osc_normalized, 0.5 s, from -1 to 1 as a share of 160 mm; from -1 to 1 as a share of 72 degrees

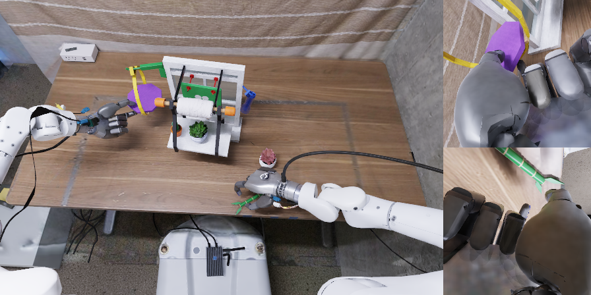R 334 -116 52, -19 34 -92, -87 -48 0, 33, tips -36 -145 233, -33 -184 234, -14 -149 135, 6 -152 126, 27 -155 120. L 621 261 159, 48 -88 -1, -5 -2 -100, 26, tips -40 148 231, -40 180 231, -9 138 133, 10 140 129, 36 142 125. Camera 72 -47 947, 45 1 -89, 2 -100 0

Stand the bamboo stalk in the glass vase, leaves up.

[0.018, -0.051, -0.122, -0.235, -0.129, 0.004, 0.34, 0.000, 0.000, 0.000, 0.000, 0.000, 0.000, 0.000, 0.000, 0.000, 0.000, 0.000, 0.000, 0.000, 0.000, 0.000, 0.000, 0.000, -0.003, 0.000, 0.000, 0.000, 0.40, 0.000, 0.000, 0.000, 0.000, 0.000, 0.000, 0.000, 0.000, 0.000, 0.000, 0.000, 0.000, 0.000, 0.000, 0.000]
